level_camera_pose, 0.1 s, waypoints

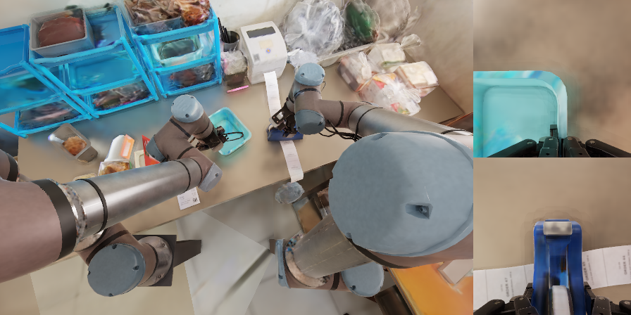R 217 730 420, 0 100 0, 5 0 -100, 56. L -78 738 349, 16 98 12, -77 20 -60, 4. Camera 777, 1 93 37, 100 -2 0
R554682355500600500505500400056 L481684337516598512423520440004

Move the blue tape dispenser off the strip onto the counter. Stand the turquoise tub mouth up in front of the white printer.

R554679355500600500504500400016 L480680337517598513423521440000
